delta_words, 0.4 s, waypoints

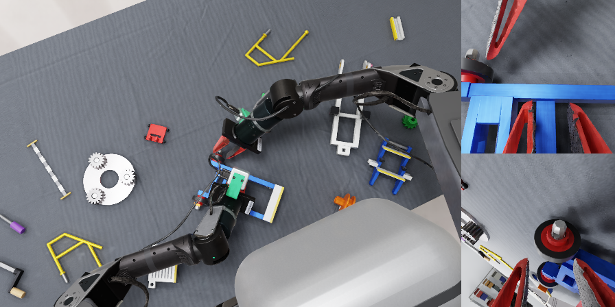R -17 861 210, -59 74 -32, 81 50 -31, 36. L 20 890 138, 27 70 67, 93 0 -38, 23. Camera 923, 0 97 23, 100 0 0

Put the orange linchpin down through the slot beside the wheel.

R right 0 close 1 L left 4 down 1 near 8 tipnear 1 close 1
